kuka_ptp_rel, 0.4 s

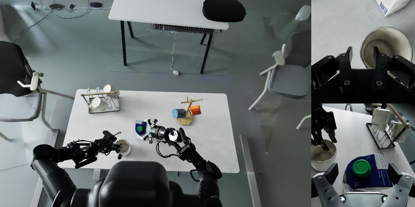R joints 37 -6 50 81 -1 -25 -39, 408 42 199, 33 75 -57, 94 -17 31, 88. L joints -55 39 8 -96 86 -16 21, 345 194 71, 41 -28 -87, -55 -83 0, 46. Camera 19 -46 1272, 47 1 -88, 6 -100 2

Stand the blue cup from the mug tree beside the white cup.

R: PTP_REL {A1 -0.84, A2 -3.16, A3 1.47, A4 4.96, A5 0.91, A6 -2.28, A7 -1.76}
R: GRIP(88.7)
L: PTP_REL {A1 -0.91, A2 2.22, A3 -0.39, A4 -3.05, A5 -0.70, A6 -0.64, A7 0.85}
L: GRIP(46.2)
